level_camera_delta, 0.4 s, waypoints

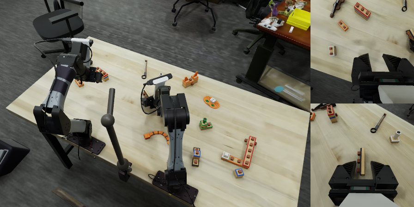R -28 1030 890, -41 48 77, 89 3 46, 51. L -313 849 843, 6 87 50, 99 1 -14, 51. Camera 1064, 0 78 63, 100 0 0

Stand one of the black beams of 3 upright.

R499503498499500500458 L500500500500500500499
